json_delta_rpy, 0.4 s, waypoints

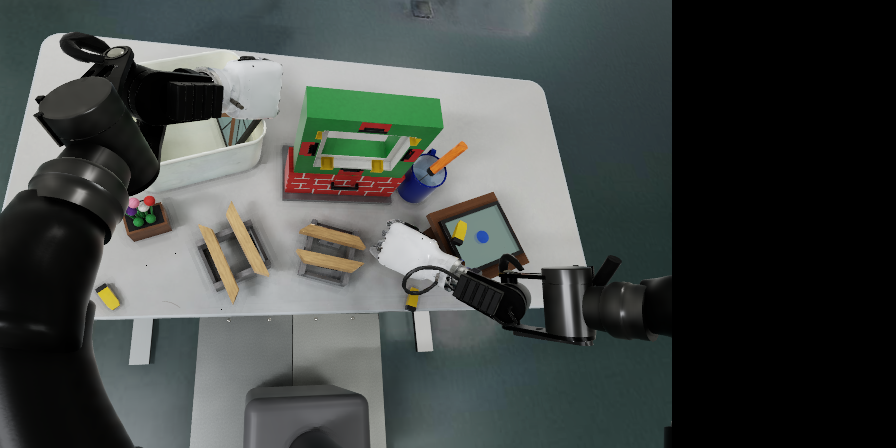R 394 -94 8, 5 -1 -100, 23 97 0, 35, tips -65 119 176, -73 174 192, -67 123 143, -86 121 132, -107 126 124. L 589 209 168, 36 22 -91, 20 -97 -15, 23, tips 31 115 191, 33 175 200, 40 128 150, 61 130 141, 82 136 135. Camera 195 170 748, 31 -19 -93, 0 -98 20

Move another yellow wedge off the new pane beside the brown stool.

{"right": {"position": {"x": -1.7, "y": -15.6, "z": 108.0}, "rotation": {"roll": -0.1, "pitch": -1.6, "yaw": -2.9}, "grip": 0.46, "thumb": {"thumb_x": 0.2, "thumb_y": 0.5, "thumb_z": -0.2}}, "left": {"position": {"x": -0.1, "y": -0.1, "z": -0.1}, "rotation": {"roll": 0.0, "pitch": -0.1, "yaw": 0.0}, "grip": 0.30, "thumb": {"thumb_x": 0.0, "thumb_y": 0.1, "thumb_z": 0.0}, "index": {"index_x": 0.0, "index_y": -0.3, "index_z": 0.0}}}
